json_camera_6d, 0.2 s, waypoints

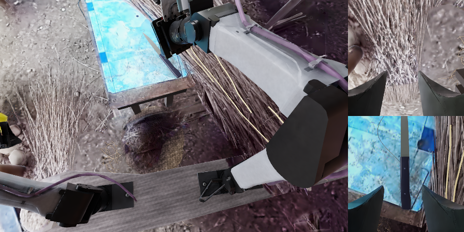R -15 -223 524, -45 -32 83, 81 -54 23, 54. L -678 104 680, -8 -10 99, 99 -11 7, 45. Camera 532, 6 -31 -95
{"right": {"position": [-0.015, -0.223, 0.524], "rotation": [-0.375, -0.778, -0.504, 0.808, -0.541, 0.233], "gripper": 0.054}, "left": {"position": [-0.678, 0.104, 0.680], "rotation": [-0.103, -0.989, -0.107, 0.991, -0.111, 0.072], "gripper": 0.045}}

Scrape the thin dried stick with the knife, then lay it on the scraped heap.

{"right": {"position": [-0.015, -0.223, 0.524], "rotation": [-0.375, -0.778, -0.504, 0.808, -0.541, 0.233], "gripper": 0.055}, "left": {"position": [-0.679, 0.098, 0.671], "rotation": [-0.088, -0.990, -0.113, 0.992, -0.097, 0.082], "gripper": 0.045}}
